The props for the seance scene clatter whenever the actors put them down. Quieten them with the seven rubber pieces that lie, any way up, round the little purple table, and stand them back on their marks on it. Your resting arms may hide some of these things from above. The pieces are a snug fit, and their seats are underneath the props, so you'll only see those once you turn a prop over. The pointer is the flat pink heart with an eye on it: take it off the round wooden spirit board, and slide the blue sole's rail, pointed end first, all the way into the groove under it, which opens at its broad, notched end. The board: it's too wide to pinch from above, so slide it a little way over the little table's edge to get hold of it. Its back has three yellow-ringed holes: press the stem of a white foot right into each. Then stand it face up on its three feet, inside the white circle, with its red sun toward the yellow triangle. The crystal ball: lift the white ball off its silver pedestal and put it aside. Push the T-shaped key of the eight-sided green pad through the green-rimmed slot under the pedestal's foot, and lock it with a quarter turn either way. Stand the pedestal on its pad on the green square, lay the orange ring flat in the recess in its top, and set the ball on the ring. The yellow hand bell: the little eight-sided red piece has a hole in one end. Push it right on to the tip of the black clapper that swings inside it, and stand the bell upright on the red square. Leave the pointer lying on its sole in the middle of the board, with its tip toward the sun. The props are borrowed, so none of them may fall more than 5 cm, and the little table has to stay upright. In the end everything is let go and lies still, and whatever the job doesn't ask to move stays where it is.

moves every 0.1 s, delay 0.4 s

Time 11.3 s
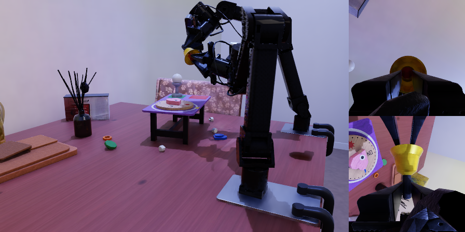C514 R508506514442552437482416448015 L513512505422476558485418445017

R503500497 L502499504
R503501497 L502499504
R503500497 L502499505
R502500497 L502499504
R502500497 L502499504
R502499496 L502499504
R502499496 L503499503
R502500496 L503499503
R502500496 L502499503
R502500496 L502499503
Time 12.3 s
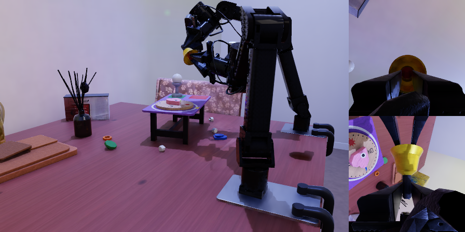C514 R508506516441552438482417448015 L513512506422476558485417446017

R502500496 L503499503
R502500496 L502499502
R502500496 L502499502
R502500496 L503499503
R502500496 L503500502
R502500496 L502499502
R502500496 L502498501
R502500496 L501497500
R502500496 L501496501
R502500496 L501496502
R502500496 L501497502
R502500495 L501497502
R502500495 L501497501
R502500495 L501497501
R503500495 L501497501
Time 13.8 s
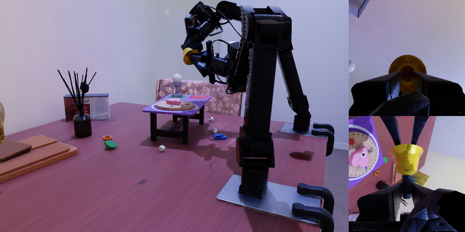C514 R508506516441552438482417447015 L512512507423477559485416447017

R503500495 L501497501
R502500495 L501497501
R502500495 L502497501
R503500495 L501497501
R503500495 L501497501
R502501495 L501497501
R502501495 L501497501
R503500495 L502497501
R502500495 L502497501
R502501495 L501497501
R503500495 L502498499
R502501495 L503499497
R502501495 L504500496
R502500495 L504501495
R502500497 L503500496501500500514
R501500498 L502500497501500500509
L501500497500499500506
R496496503 L500501497
R496497503 L500502497
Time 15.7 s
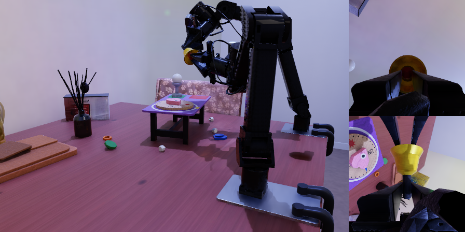C514 R508506515442552438481417448015 L513512506423476560484417447018

R497497503 L500502497
R497497503 L503504494
R497498504 L505506491
R496499505501502502490 L509509486
R496499506502502502490 L511512481
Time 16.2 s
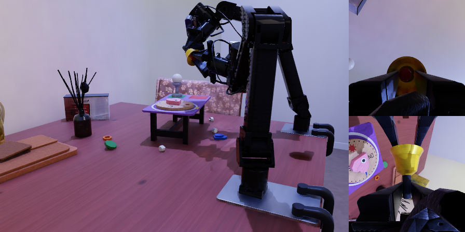C514 R509506513444552436481417448015 L513511506424475560485417446025

R498501506502502501490 L507510482
R499501506502502500490 L501508485500496499500
R499502506502502500490 L496505488500495498500
R499502505 L495503491500495498500
R500502503 L494503492500495498500
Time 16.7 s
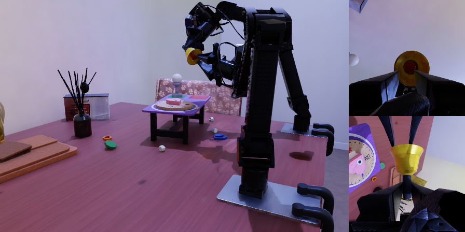C514 R509506512444551434483416449015 L519513502426475562484417447025

R500501502 L494504493500495498500
L494504493500495498500
L494505493499495498500
L496504495499497499500
L498502497
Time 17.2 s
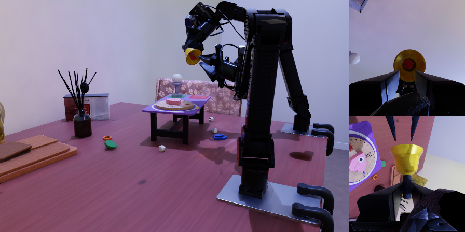C514 R509506513443552436483416448015 L520514501426474562484417446025

L498500499
L498500499
hold
hold
hold
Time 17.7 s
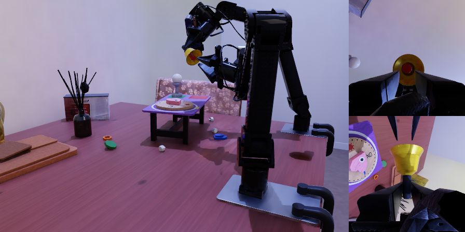C514 R509506513443552436482416448015 L519515499424476560485417446025

hold
R501503505503500503490 L504508500500504497500
R502505511506500505490 L508515501499508495500
R506511525513500512490 L516533502497518487507
R510516536519499518490 L523549503495525480507
R514522548528497523490 L529565504492528469516
R516526554534496526490 L532575503488529462513
R516526557539495526490 L532577502484525456528
R514523557543495525490 L532576500479520453522
R513525550542495521490 L529568499476513452511
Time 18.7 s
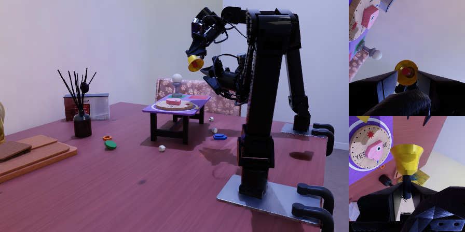C514 R513513524436554446494426433015 L524529498436493576458420457034

R513529544539496517490 L526560499475508452500
R508530528527497511490 L521550502478503460500
R503528515516498507490 L519543505482501467500
R500521504507498504490 L513527508491500480500
R499516502503499503490 L508515510497500490500
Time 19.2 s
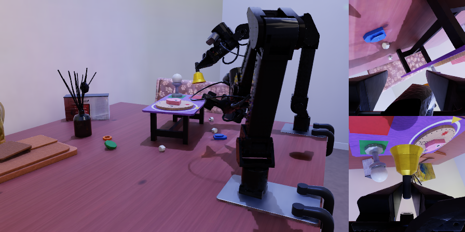C514 R522528550420554474517479404015 L536562498477550583407463497064

R498508501 L503504509501501497500
R498506500 L502497508
R498504500 L502495505
R499504499 L501496505
R499502499 L501497504
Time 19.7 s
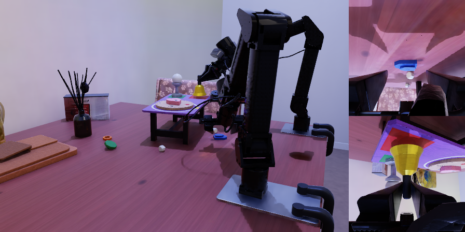C514 R524541556417553482520499402015 L542579499500572569400499501064

L502497504
L501497503
L501498502
hold
hold
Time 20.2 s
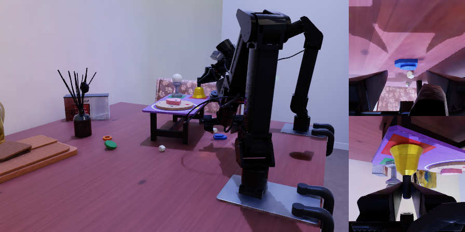C514 R524542556416552483520500402015 L542579500500571570400500501064

hold
L500504504
L501507507
L501511513
L501514517
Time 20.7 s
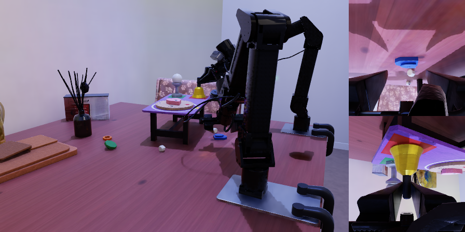C514 R524542556416552483520500402015 L542578500501571571400500502064

L500514516
L500511513
L499506508
L499504504
L499502502500499499460
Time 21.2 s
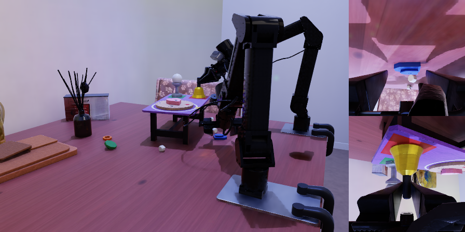C514 R524542556416552483521500402015 L543584505501571570400500503064

L499501501500499499460
L499501500500499500460
L499501500500499500460
L499501499500499500460
L499501499500499500460
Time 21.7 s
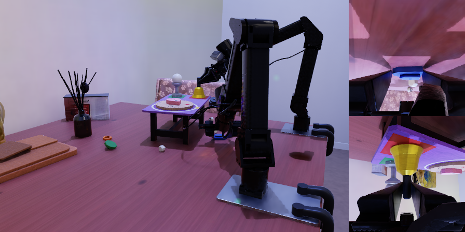C514 R524542556416552482521500402015 L543586508502571571400500503049

hold
hold
hold
hold
R500500500500500500522
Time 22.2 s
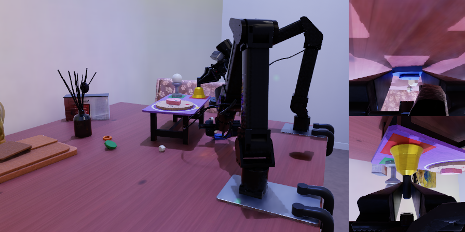C514 R524542556416552482521500402015 L543586509502570571400500503048

R500500500500500500522
R501500500500500500517
hold
hold
hold
hold
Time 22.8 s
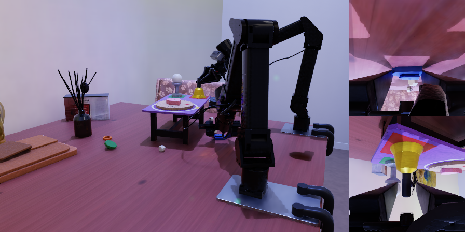C514 R524542556416551482521500402034 L543586509502570571400500502048

L500494498
L500488496
L502475492499498499490
L503466489499497499490
R503495501 L511457483498487497490
R507490502 L518453477497478495490
R514479504 L507450481495476491490
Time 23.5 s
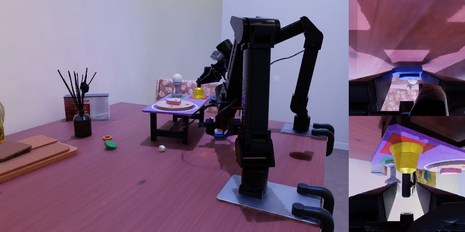C514 R524542556416551482521500402036 L543583507501571571400500502048

R519470504 L491450488494477488490
R518467492501500504500 L475447494494485486490
R516470479502500508500 L466445497494492485490
R511476460500500516506 L463444496496499484490
R506481448498501522506 L465445493498503484490
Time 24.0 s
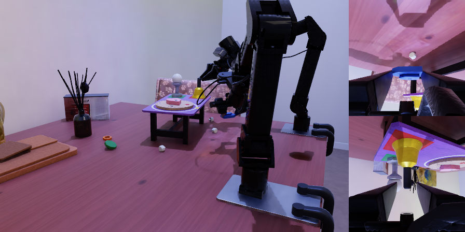C514 R528537557416551483520500402036 L547561501490573568403507478047

R500482441493500527510 L468447489500504483490
R497480442490501529508 L471447488503504483490
R491479444487501528506 L478456490504504485490
R485477446485501526500 L484464492504504487490
R484478447483501523500 L491475493503504490490
